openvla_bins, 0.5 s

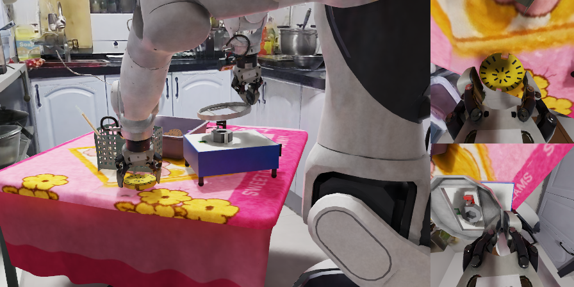R 94 -117 1136, 6 87 49, 94 -22 27, 3. L -193 99 1013, -7 83 55, 98 -4 18, 88. Camera 395, 0 -96 -28

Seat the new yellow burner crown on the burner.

124 139 109 128 131 126 0 128 128 128 128 128 128 96
